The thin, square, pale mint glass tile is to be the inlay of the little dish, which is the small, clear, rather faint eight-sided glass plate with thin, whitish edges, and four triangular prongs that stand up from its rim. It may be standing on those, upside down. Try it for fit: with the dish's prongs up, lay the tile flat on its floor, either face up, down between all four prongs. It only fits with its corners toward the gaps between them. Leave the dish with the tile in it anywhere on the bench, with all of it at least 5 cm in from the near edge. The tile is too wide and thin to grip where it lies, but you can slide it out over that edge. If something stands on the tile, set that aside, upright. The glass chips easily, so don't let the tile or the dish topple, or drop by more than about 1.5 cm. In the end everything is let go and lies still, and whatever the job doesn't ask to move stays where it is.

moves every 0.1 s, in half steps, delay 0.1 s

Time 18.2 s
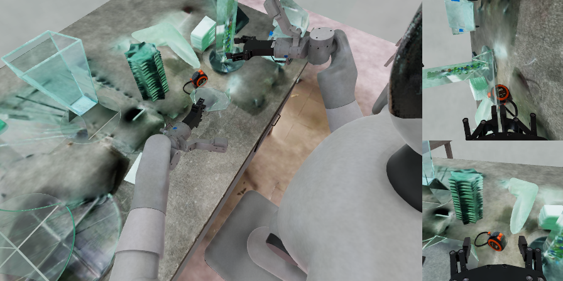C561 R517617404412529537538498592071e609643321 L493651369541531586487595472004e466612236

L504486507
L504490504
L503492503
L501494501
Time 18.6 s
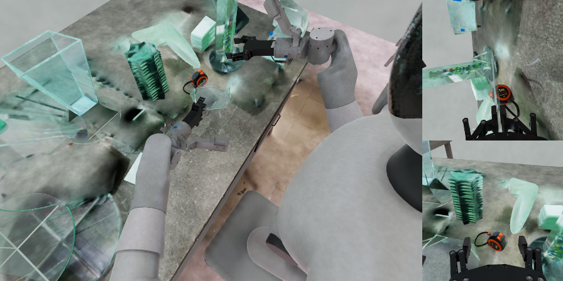C561 R517617404412529537538498592071e609643321 L494650370541530586487595473004e466612236

hold
hold
hold
L496518493494500503497
L492534486489500505496
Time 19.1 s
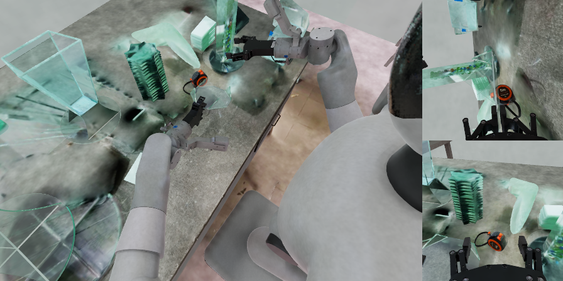C561 R517617404412529537538498592071e609643321 L494650370541531586487595472004e467612236

L493552490493500504497
L496560496
L502564496
L504558496
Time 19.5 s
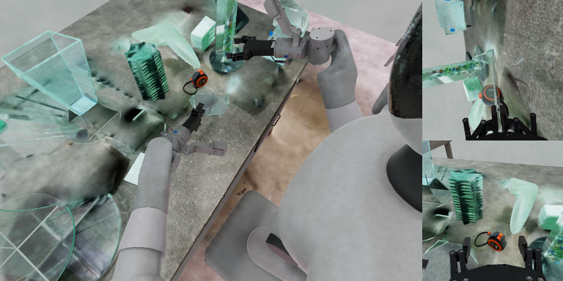C561 R517617404412529537538498592071e609643321 L493660369540534585485594470004e468614237

L500536497
L502528496
L501524499
L502526493487500504497
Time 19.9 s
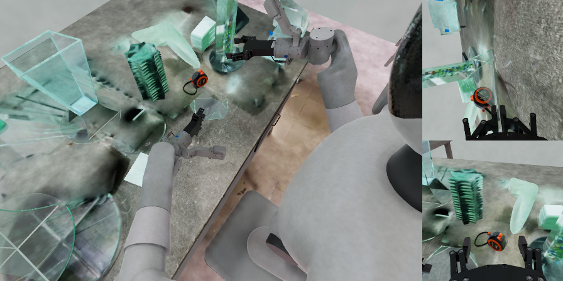C561 R517617404412529537538498592071e609643321 L493665369540534585485594470004e469615239

L499522490476500509497
L496520490473502515509
L493528484471500514500
L495528486471500514509
